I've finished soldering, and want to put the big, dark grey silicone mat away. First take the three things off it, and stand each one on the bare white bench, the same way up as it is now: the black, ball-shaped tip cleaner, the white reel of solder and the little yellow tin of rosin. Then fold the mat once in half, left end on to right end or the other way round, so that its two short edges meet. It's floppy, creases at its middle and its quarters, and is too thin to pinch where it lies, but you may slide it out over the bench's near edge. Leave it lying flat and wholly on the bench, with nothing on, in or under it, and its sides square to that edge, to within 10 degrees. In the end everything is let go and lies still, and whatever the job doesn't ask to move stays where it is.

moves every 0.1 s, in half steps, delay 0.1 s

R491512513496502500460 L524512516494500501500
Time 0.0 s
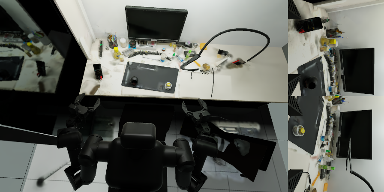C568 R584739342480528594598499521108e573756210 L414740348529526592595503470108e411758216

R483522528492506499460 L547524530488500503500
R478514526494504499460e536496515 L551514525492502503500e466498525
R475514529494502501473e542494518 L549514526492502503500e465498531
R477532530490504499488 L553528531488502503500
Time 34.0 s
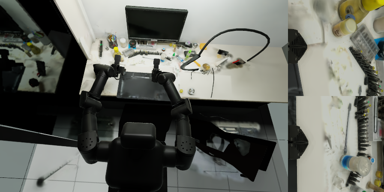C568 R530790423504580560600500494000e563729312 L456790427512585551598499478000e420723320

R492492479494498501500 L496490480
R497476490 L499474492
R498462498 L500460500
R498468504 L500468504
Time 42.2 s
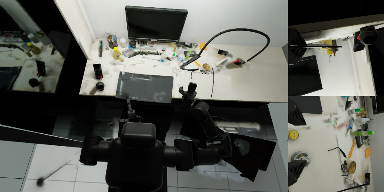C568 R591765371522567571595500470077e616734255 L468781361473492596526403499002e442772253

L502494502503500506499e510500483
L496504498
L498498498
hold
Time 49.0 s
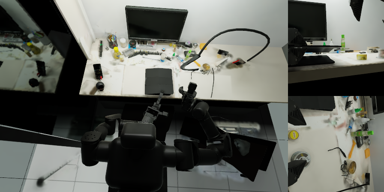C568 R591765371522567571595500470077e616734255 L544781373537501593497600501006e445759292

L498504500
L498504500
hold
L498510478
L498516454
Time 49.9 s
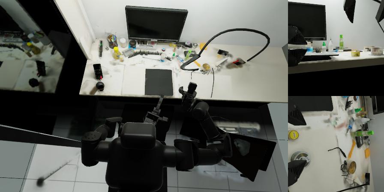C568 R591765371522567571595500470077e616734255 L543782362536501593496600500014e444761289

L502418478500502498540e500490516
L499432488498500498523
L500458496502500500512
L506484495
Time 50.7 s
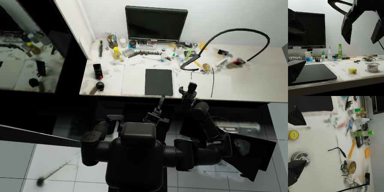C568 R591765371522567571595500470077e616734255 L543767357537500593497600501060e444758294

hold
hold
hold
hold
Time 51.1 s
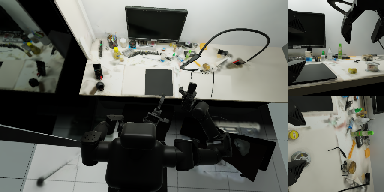C568 R591765371522567571595500470077e616734255 L543767357537501593497600501060e444758294

hold
hold
hold
hold
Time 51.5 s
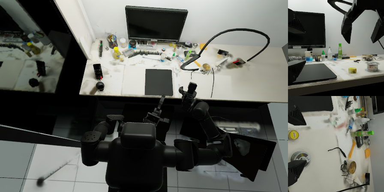C568 R591765371522567571595500470077e616734255 L543767357537501593497600501060e444758294

hold
hold
hold
hold
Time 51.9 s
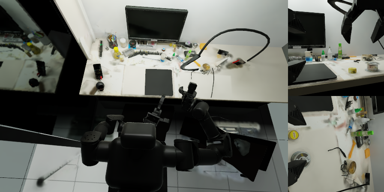C568 R591765371522567571595500470077e616734255 L543767357537501593497600501060e444758294

done
